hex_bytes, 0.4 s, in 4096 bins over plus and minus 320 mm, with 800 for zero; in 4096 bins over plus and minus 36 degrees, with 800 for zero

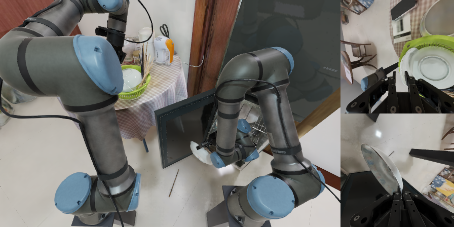R 170 873 434, -60 80 1, -71 -52 -48, 6. L -285 454 639, -27 86 -42, 48 50 72, 30. Camera 1273, 0 78 63, 100 0 0

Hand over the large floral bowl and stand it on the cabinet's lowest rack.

81658B90BBE67F4731FEC800800800800800800A87
